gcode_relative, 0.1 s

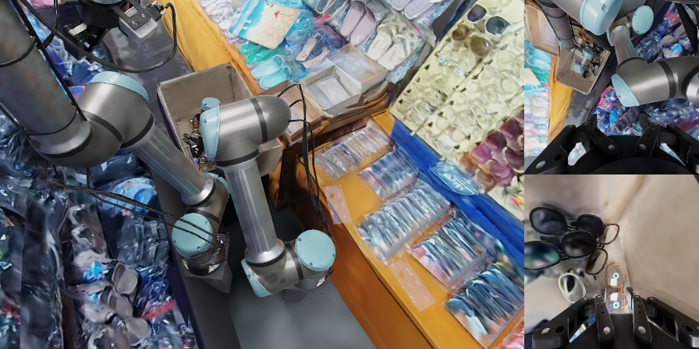R 439 298 -71, -23 22 -95, -36 88 29, 44. L 212 305 678, 28 47 -83, -89 45 -5, 88. Camera -251 -60 1032, 51 6 -86, 12 -99 0

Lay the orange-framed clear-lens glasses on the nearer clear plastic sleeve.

T1 G91 G1 X0.3 Y0.2 Z-0.3 A-0.1 B-0.1 C-0.1 S44.5
